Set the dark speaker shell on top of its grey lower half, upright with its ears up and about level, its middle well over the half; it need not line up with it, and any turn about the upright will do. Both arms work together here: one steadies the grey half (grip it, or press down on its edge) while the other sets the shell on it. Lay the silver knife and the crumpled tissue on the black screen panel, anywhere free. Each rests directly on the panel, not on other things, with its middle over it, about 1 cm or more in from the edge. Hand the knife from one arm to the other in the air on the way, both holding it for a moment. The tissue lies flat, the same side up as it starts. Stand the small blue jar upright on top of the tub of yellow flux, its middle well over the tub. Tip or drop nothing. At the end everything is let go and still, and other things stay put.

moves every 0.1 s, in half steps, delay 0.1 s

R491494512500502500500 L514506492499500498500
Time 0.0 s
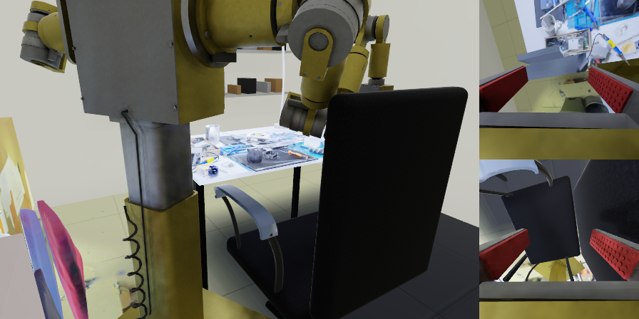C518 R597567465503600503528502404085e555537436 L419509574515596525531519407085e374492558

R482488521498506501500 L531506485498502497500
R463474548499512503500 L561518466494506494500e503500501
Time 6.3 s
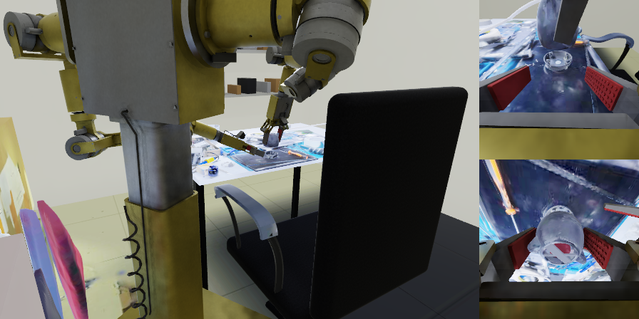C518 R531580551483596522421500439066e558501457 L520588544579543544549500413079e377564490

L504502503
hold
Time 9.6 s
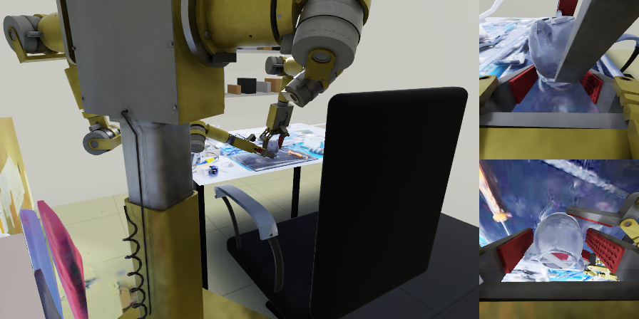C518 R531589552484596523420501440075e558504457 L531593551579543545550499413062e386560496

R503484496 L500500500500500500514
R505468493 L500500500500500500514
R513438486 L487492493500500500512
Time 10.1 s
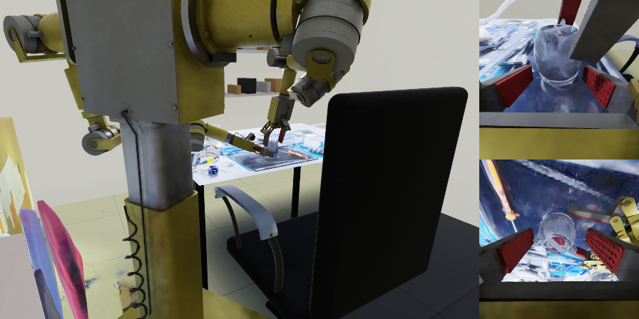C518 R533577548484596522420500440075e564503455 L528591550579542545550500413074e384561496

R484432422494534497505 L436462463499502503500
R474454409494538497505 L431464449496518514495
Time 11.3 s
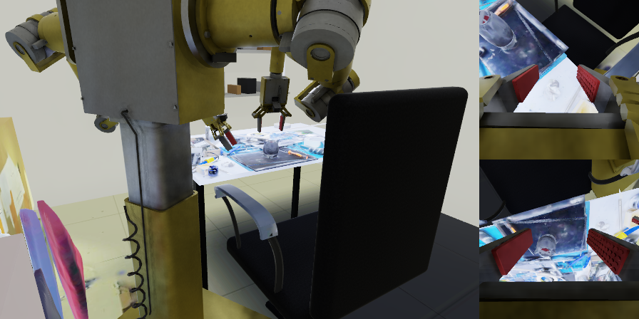C518 R527563525495598521403500474078e567512451 L489576518549586486466504406059e380536537

L453488460516546528500e576472497
L454490455514546529500
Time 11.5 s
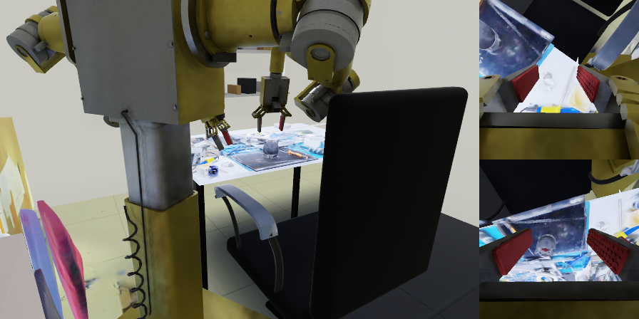C518 R527563525495598521403500474078e567512451 L485575515540590484453505412059e385532539

L457490460517546530500
L462500464515540526500e571482476
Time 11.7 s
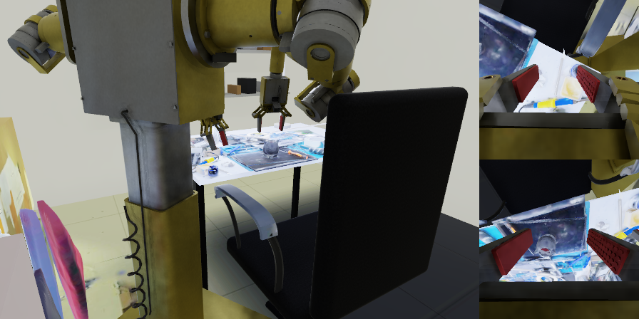C518 R527563525495598521403500474078e567512451 L480574510526595483439503421059e393529538

L468506467512536521500e561504461
L484520472506520510500
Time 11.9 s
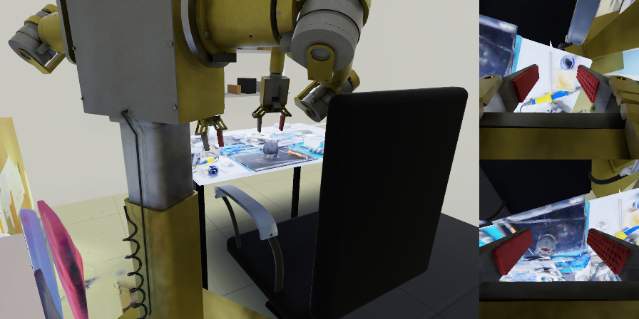C518 R527563525495598521403500474078e567512451 L475575507515598486427501431059e399526536

L498530488502506503500
L500520496e503522480
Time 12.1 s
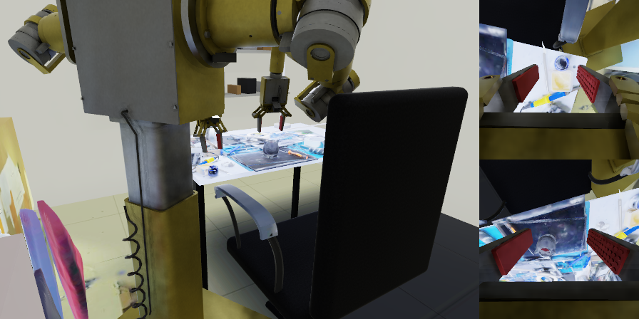C518 R527563525495598521403500474078e567512451 L475577505511598486423500436059e402528534

L499506498e505516484
L503500496
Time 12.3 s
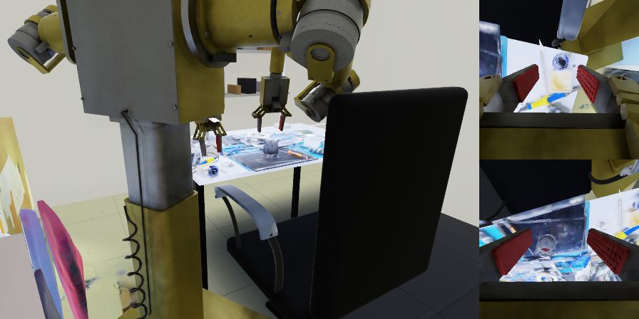C518 R527563525495598521403500474078e567512451 L474579504510599487423499436059e402529532

hold
hold
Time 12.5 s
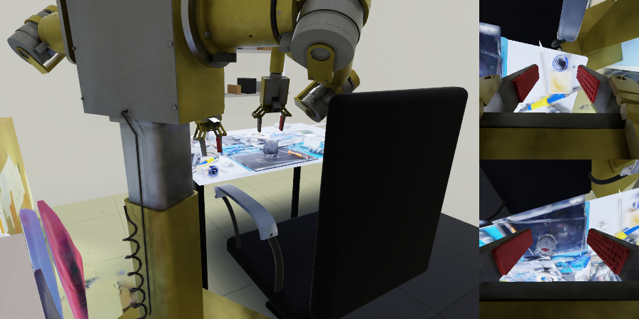C518 R527563525495598521403500474078e567512451 L474579504510599487423499436059e402530532

L500518496
L501534490
L503552485e494542464
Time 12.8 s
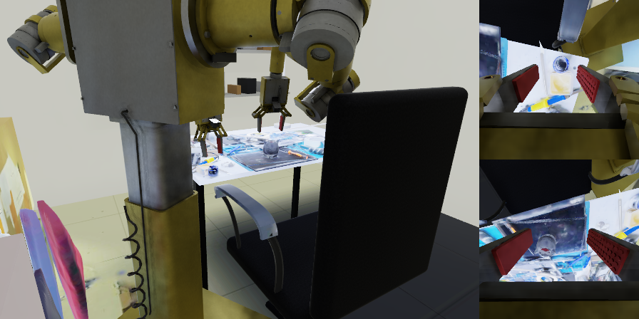C518 R527563525495598521403500474078e567512451 L475581504511598486423500436059e402531531

L505564484e493552454
L503550485498500501495
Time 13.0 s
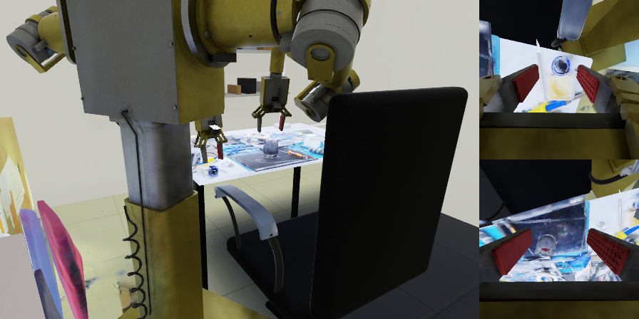C518 R527563525495598521403500474078e567512451 L475589502511599487423500436059e401536527

L501532493500500500495
L501516497500500500492e501522472
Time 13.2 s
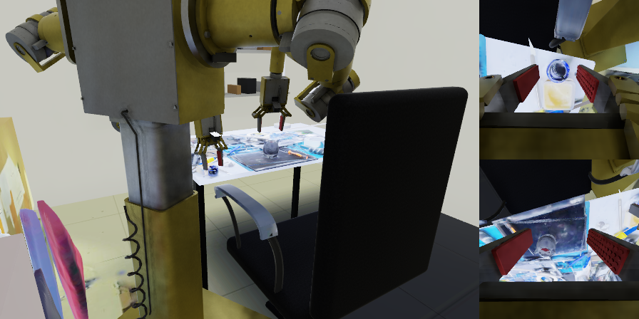C518 R527563525495598521403500474078e567512451 L475591501511598486423499436056e400539524

L499506498500500500492e508522468
L502500495498500501492
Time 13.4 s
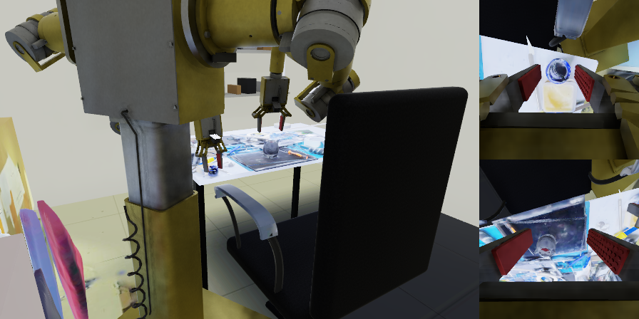C518 R527563525495598521403500474078e567512451 L475593501511599487423500436049e400541522

L501500497500500500492
L502500499500500500492
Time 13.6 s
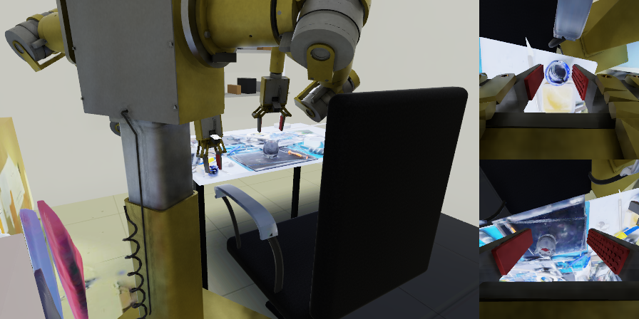C518 R527563525495598521403500474078e567512451 L475593501510599487423499436044e401541521

L500500500500500500492
L500500500500500500492
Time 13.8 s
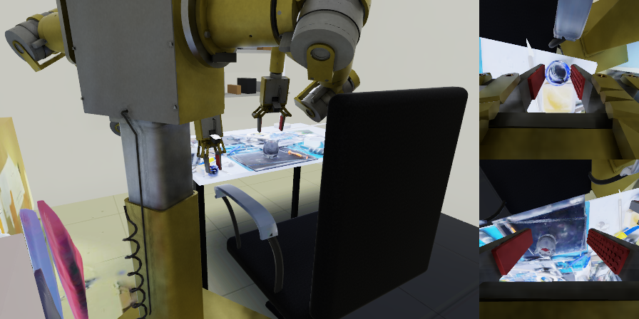C518 R527563525495598521403500474078e567512451 L475593501510599487423499436035e401541521

L500500500500500500492
L500500500500500500492
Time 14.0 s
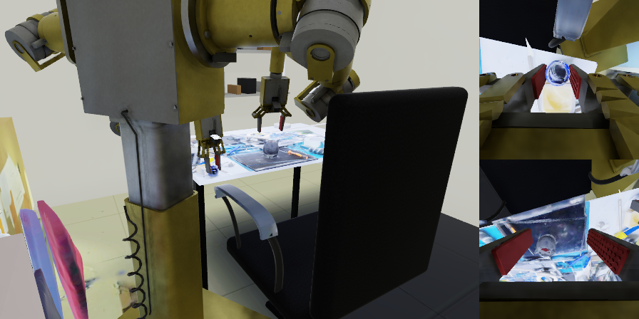C518 R527563525495598521403500474078e567512451 L475593501510599487423499436033e401541521

L500500500500500500495
L503486496500500500495
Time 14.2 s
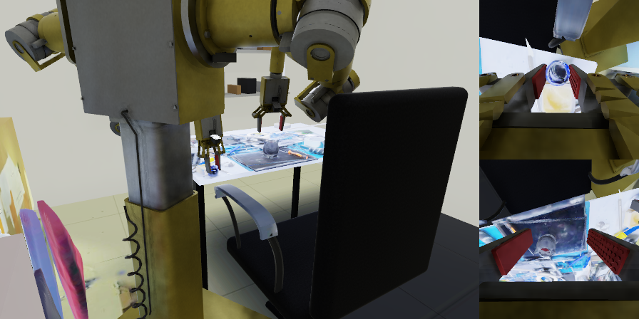C518 R527563525495598521403500474078e567512451 L475593501510599487423499436033e401541521

L507472492500500500506
L503454501
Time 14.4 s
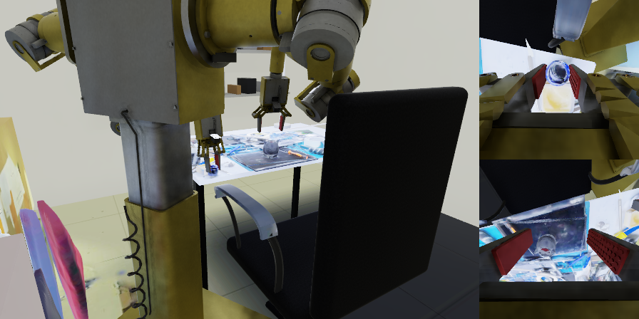C518 R527563525495598521403500474078e567512451 L475592500510599487423499436033e402541521

L494440510
L475464530e492496511
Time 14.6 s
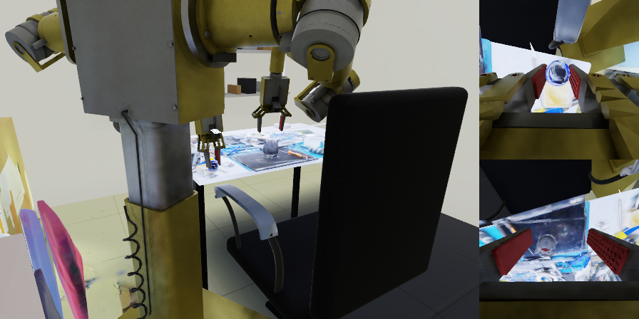C518 R527563525495598521403500474078e567512451 L475586501510599487423499436033e403539521

L460492547e466508517
L463504541
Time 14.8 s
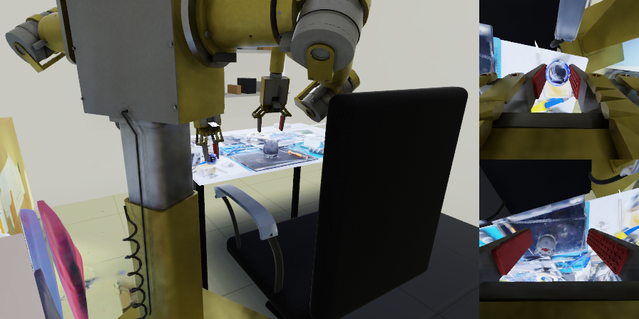C518 R527563525495598521403500474078e567512451 L472583504511599487423500437033e402539523

L474502531
L485502515
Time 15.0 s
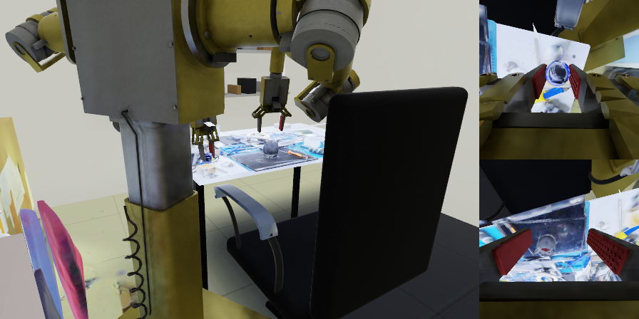C518 R527563525495598521403500474078e567512451 L468583509511599487423500436033e398539525

L496502505
hold
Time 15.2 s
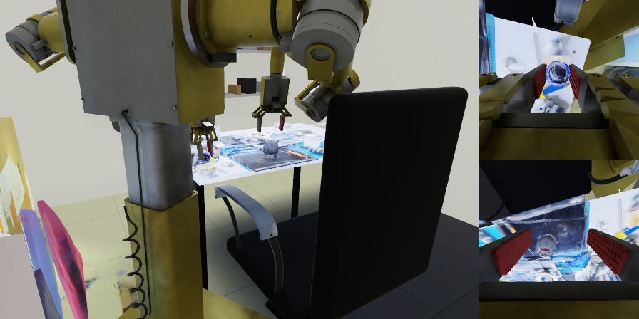C518 R527563525495598521403500474078e567512451 L468583510510599487423499436033e398540525

hold
L500512500
L500526500
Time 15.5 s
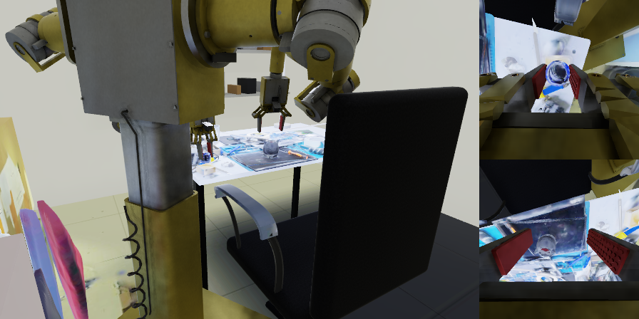C518 R527563525495598521403500474078e567512451 L468584510510599487423500436033e397540525

L500524500
L499518498
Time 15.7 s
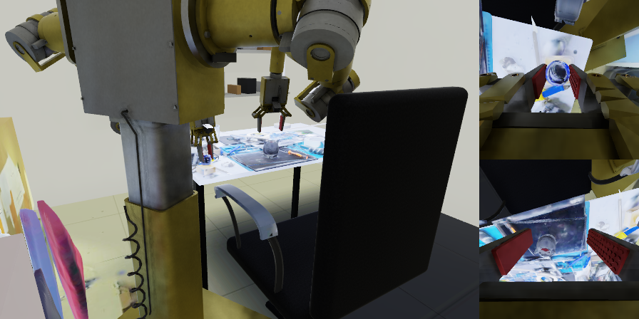C518 R527563525495598521403500474078e567512451 L468586510511598486423500436033e396541525

L500508500
Le504508486
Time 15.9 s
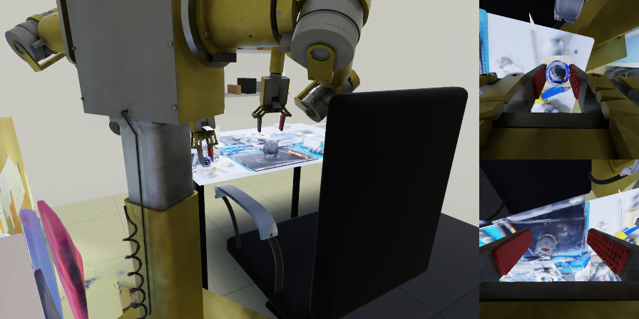C518 R527563525495598521403500474078e567512451 L468588510511598486423499436033e396542524

L498500501500500500521e506510485
L499500498500500500521
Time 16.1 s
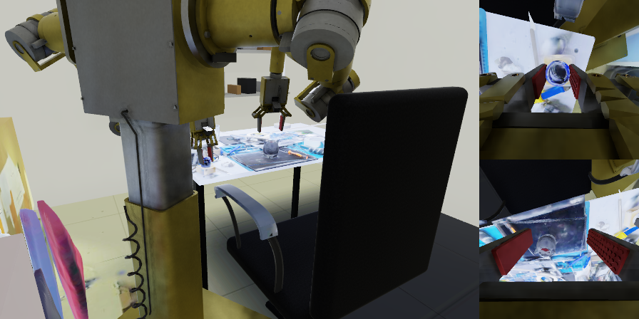C518 R527563525495598521403500474078e567512451 L468588510510599487423500436035e396542523

L501500497500500500517
L502500499500500500505
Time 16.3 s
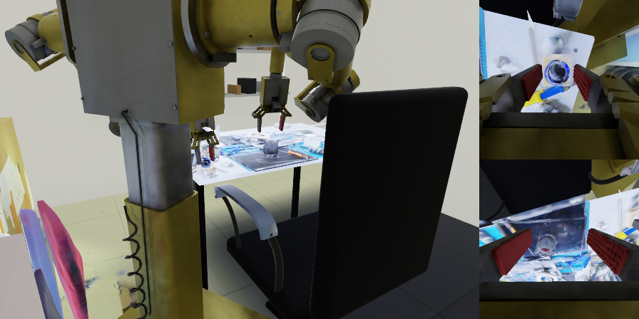C518 R527563525495598521403500474078e567512451 L467588510510599487423499436051e396543523

hold
hold
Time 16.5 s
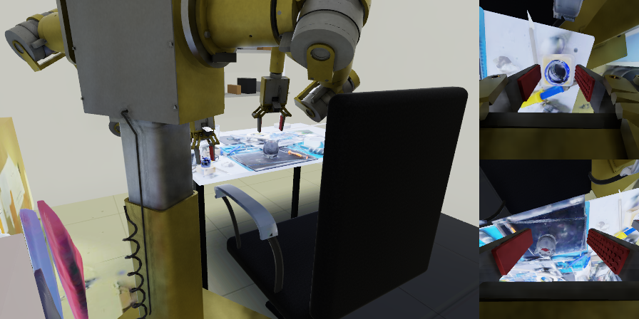C518 R527563525495598521403500474078e567512451 L467588510510599487423499436053e396542523

L497484502
L496468505
L496438509
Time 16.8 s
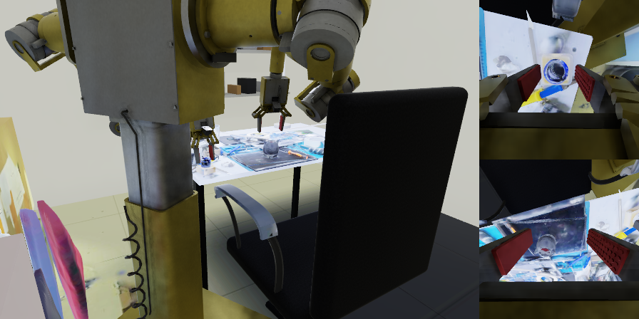C518 R527563525495598521403500474078e567512451 L467586510510599487423499437053e397542523

L495416512
L540440498504494503495
